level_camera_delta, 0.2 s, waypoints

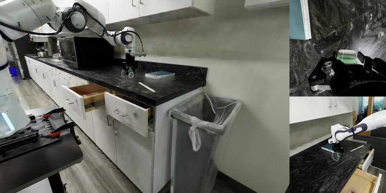R -115 213 1145, 0 100 0, -68 0 -73, 75. Camera 248, 0 34 94, 100 -1 0

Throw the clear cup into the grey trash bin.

R500496500500503500492
